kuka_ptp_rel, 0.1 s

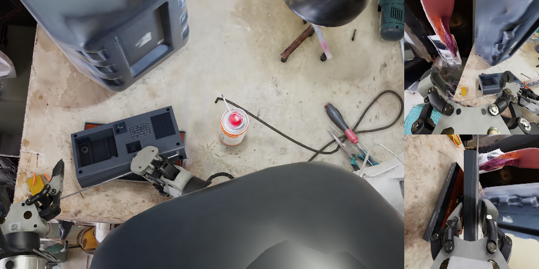R joints -52 -60 -9 -94 -126 23 36, 325 68 83, 71 64 -30, 41 -2 91, 40. L joints 127 -79 -92 -136 79 -3 -16, 355 235 264, 95 -15 -27, -15 -99 2, 120. Camera 173 -3 1079, 17 -6 -98, -33 -94 0

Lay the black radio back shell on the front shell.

R: PTP_REL {A1 -0.07, A2 0.01, A3 -0.01, A4 0.19, A5 -0.03, A6 0.39, A7 -0.24}
R: GRIP(81.2)
